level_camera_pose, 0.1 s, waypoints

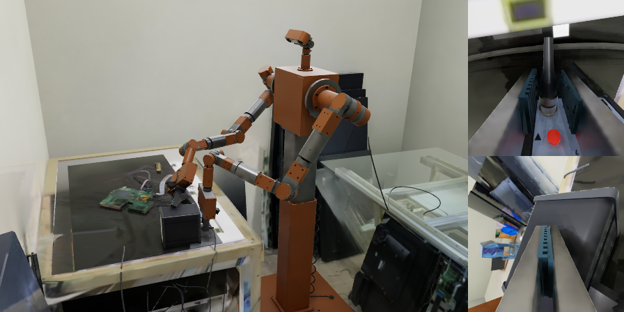R -233 748 1505, -20 57 -79, -51 63 58, 0. L -117 868 1541, -7 100 -3, 24 -1 -97, 20. Camera 896, 0 34 94, 100 0 0
R442687626480557421449563558000 L471717635493600497524499403020

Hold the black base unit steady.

R442687627481559421449562559000 L471717635492600497524499403034
